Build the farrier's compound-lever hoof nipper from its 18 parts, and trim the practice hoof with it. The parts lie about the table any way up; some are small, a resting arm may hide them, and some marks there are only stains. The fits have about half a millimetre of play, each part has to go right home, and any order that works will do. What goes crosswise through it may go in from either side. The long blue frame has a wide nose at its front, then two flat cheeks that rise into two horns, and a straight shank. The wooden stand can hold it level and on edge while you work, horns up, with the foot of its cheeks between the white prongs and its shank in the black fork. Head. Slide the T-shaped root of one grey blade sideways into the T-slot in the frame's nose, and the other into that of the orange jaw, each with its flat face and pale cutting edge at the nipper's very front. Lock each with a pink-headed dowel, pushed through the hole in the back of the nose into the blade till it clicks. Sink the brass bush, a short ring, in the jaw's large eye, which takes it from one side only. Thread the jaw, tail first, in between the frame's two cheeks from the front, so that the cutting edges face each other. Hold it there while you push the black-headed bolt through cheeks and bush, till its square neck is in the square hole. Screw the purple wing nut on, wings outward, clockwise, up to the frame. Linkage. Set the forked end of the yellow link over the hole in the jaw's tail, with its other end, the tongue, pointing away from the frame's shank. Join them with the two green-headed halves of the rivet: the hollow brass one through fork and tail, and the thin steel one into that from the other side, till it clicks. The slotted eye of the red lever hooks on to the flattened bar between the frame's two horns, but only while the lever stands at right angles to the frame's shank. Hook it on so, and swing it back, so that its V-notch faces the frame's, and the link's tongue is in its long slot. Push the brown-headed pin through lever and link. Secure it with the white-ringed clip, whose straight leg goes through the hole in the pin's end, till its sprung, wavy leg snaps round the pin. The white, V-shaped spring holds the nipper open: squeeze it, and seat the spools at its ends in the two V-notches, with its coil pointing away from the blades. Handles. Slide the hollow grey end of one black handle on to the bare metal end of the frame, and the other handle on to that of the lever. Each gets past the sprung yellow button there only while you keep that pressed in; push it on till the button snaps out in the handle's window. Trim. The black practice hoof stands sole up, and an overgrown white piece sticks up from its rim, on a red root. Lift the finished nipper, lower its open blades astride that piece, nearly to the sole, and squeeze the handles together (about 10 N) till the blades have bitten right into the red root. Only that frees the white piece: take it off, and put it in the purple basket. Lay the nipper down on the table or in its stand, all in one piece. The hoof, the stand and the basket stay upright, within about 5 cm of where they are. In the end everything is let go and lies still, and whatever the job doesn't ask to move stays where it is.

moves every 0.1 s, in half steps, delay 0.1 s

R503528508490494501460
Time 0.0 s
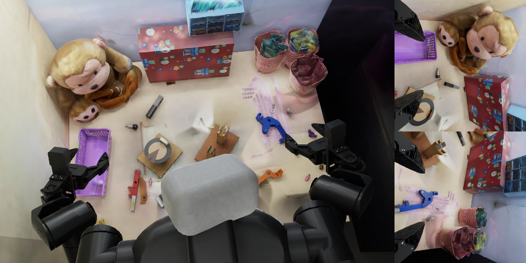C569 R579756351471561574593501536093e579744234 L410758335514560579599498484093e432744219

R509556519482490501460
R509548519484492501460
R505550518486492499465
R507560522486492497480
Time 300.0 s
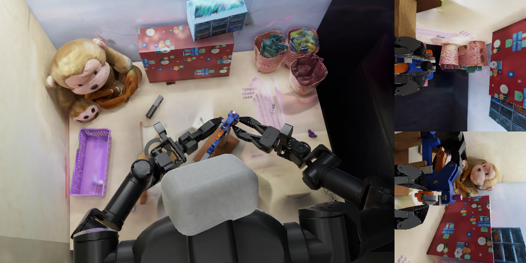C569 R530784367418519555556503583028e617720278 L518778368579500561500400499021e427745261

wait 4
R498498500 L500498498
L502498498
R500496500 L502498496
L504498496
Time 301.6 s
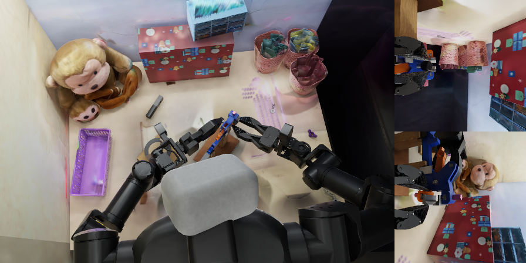C569 R530784367418519555556503583028e617720278 L519778367579500562500400499021e427745260

hold
hold
hold
L500502500500498500514
L500502500500498500507
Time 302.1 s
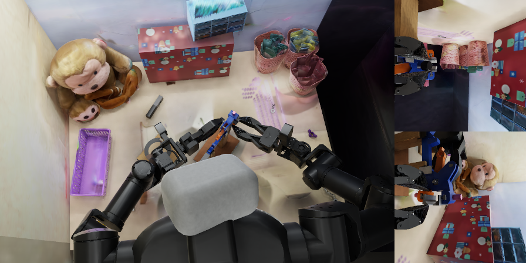C569 R530784367418519555556503583028e617720278 L519778367579500561500400499021e427745261

L500500500500498500505
hold
hold
hold
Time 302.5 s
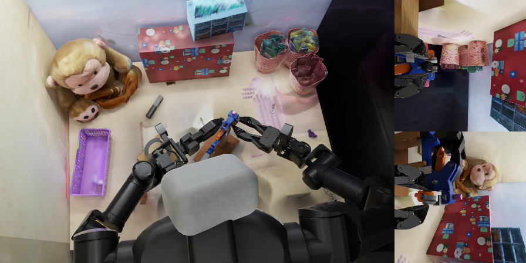C569 R529784367418519555556503583028e617720278 L519778367579499562500400499027e427745260

hold
hold
L496500504
L496500504
L494500506
L494500506
L496500504
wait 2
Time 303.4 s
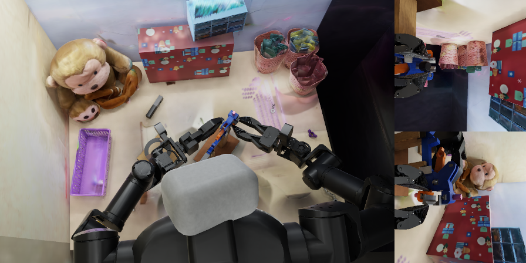C569 R530784367418519555556503583028e617720278 L518778368579499562500400499027e427745261

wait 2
L498498502
L498498502
L496498502502500498473
L498500502500500498473
L500502500500500500480
L500500500500500502480
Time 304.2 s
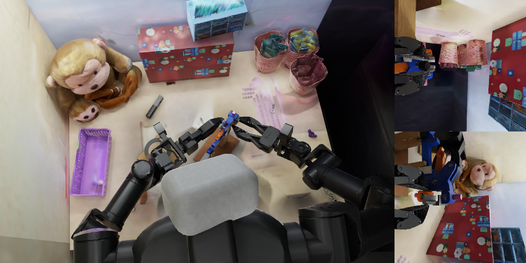C569 R529784367418519555556503583028e617720278 L518778368579498562499400499020e427745261

L500500500500500502480
hold
hold
hold
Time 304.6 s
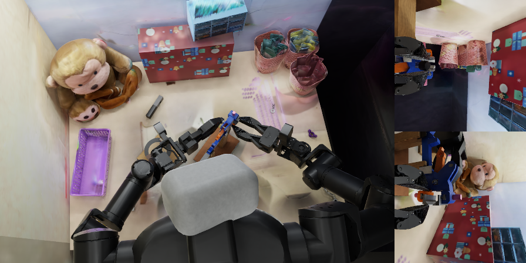C569 R530784367418519555556503583028e617720278 L518778368579499562500400499020e427745261

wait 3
L502502498496500502490
L504502498494500504490
L504500496
L506500494
L508500493
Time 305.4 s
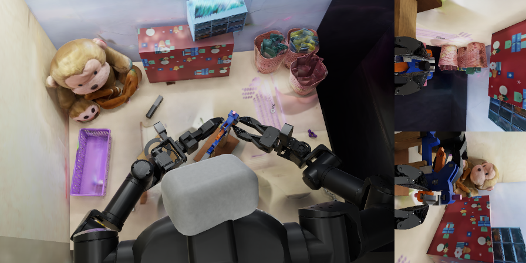C569 R530784367418519555556503583028e617720278 L518778368578502562502400501020e426745260

L508500493
L510500493
L511500491
L513500491
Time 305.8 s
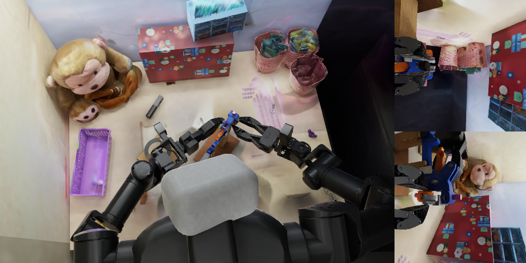C569 R530784367418519555556503583028e617720278 L518778368578502563502400501020e427745260

L515500489
L513500491
L511500491e494498504
L513500491e494498504
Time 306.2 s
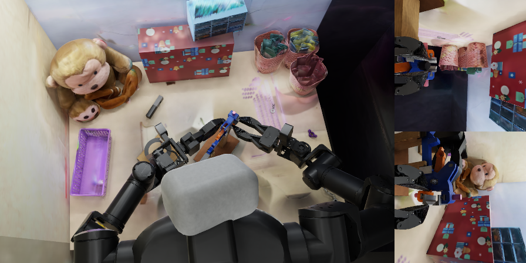C569 R530784367418519555556503583028e617720278 L519778367578502563501400501020e427745259

L515500491
L513500491
L513500491
L500500500500500500490
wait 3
R500500500500500500514
R500502502500500500506
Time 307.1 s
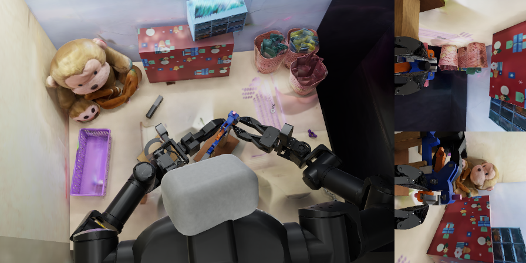C569 R530784367418519555556503583028e617720278 L519778367578502563502400501020e426745260

R502502500
R504502498
R510500493
R517498491
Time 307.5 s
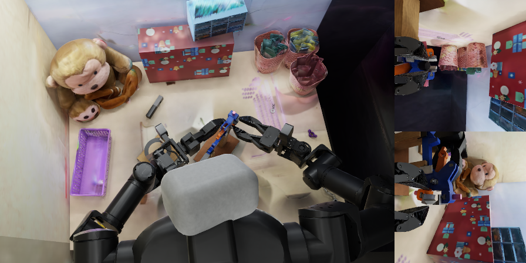C569 R530784367418519554556503583033e617720277 L519778367578502563502400501020e426745260

R516500493
R518504495
R516504493
R516504493
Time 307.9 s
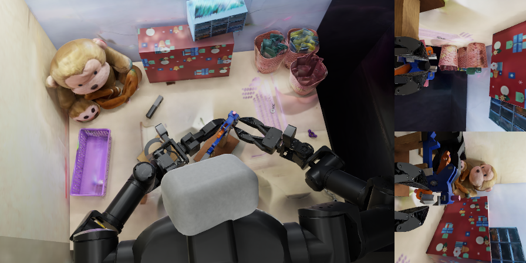C569 R532783366418518554556503583033e618719277 L519778367578502563502400501020e426745260

R516504495
R516504495
R516504495
R512506497
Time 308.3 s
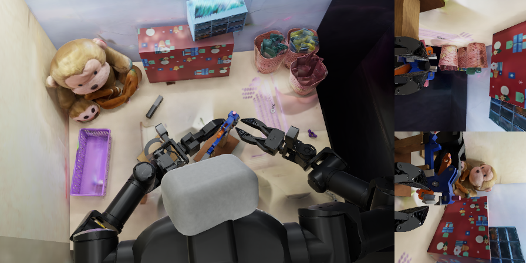C569 R533782364418518554556503583033e619718276 L519778367578502563502400501020e426745260

R510506499
R508506501
R508506501
R508506501
R508506501
R506504502
R504504502
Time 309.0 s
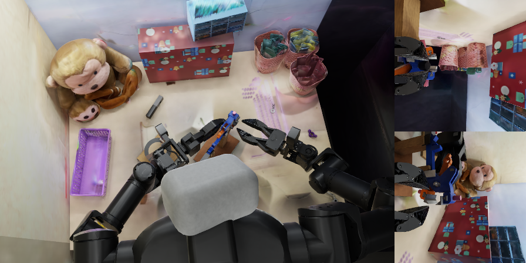C569 R534782364418518554556503583033e620717275 L519778367578502563502400501020e426745260

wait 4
L502500500
L504502500
L504502498
L504500496
L502500494
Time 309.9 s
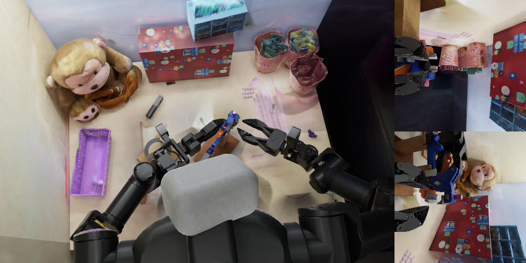C569 R535783364418519555556503583033e620717275 L520778367578502563502400501020e426745259

L505500492
L505500492
L504500494
L506500494
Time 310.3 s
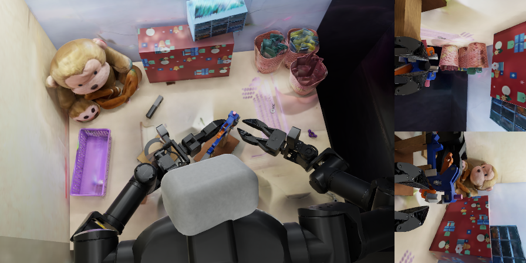C569 R535783364418519555556503583033e620717275 L520778366577502563502400501020e426745259

L506500494
L506500494
L506500494
L504500494
L504500494
L504500496
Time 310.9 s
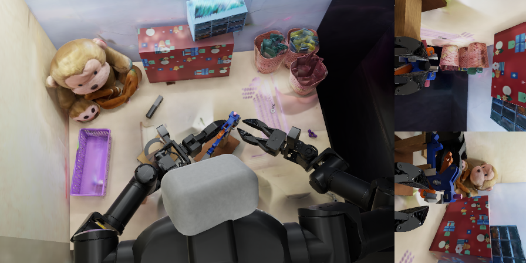C569 R535783364418519555556503583033e620717275 L521778366577502563502400501020e426745258

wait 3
L502502500
L502504500
L500502500504500496490
L500502500506500494490
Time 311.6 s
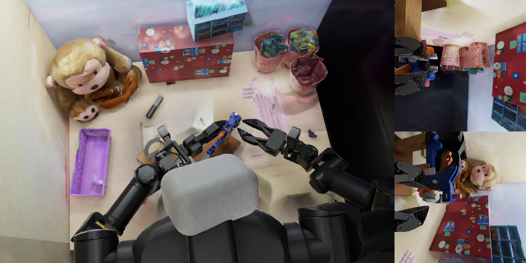C569 R535783364418519555556503583033e620717275 L521778365578501563501400501020e427745258

L500504502508500495490
L498504502508500495490
L500500500500500500490
L500500500500500500490
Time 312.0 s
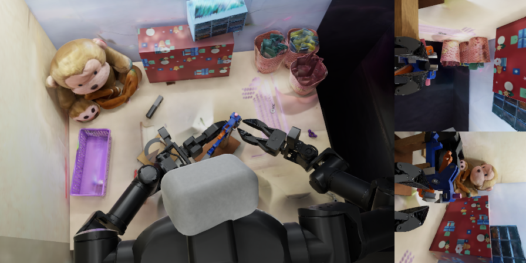C569 R535783364418519555556503583033e620717275 L522778365578495563497400496020e428746259

hold
L496502502
L496502504
L496502504
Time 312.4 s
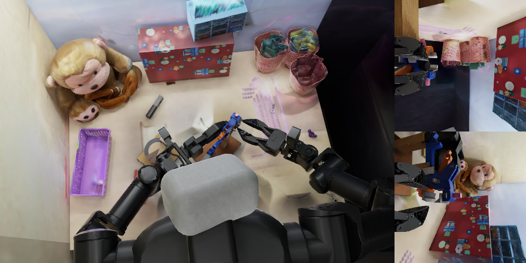C569 R535783364418519555556503583033e620717275 L522778365578494562497400495020e428746259

L498502504498500504490
L498502504494500506490
L498500504492498505490
L498500504492498507490
L496500504496498504490
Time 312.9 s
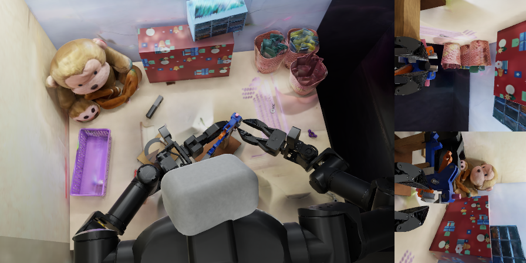C569 R535783364418519555556503583033e620717275 L522778365578500562500400500020e428745259

L496498504
L496500504
L496500504
L494500504
L496500504
L496500502
L498500502
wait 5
R508498495
R517496489
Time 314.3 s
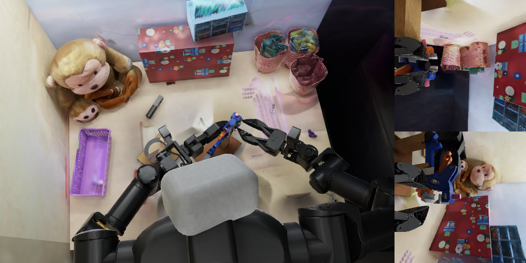C569 R535783364418519555556503583033e621716275 L522778365578501563501400501020e427746258

R537478488491502489505
R551462491483502479505
R564464500482502473500
R564484502480502473500
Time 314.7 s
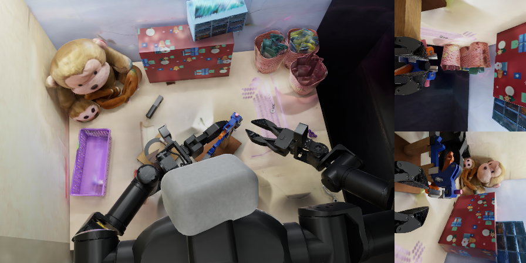C569 R544780362422532553558505582037e628705274 L522778365578501563501400501020e427746258

R568496504480502473500
R568500506480502475500
R546498507487502483500
R544500507489502483500
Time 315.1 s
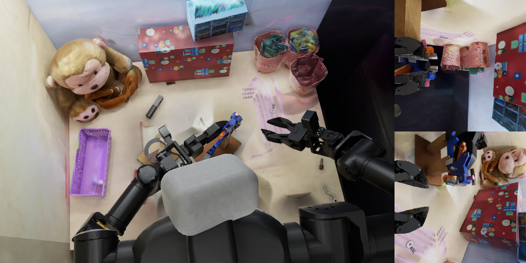C569 R558781363431555548560506579037e633691273 L522778365578501563501400501020e427746258

R556512504483502479500
R552504509489502481500
R549504511489502483500
R558516506483502479500
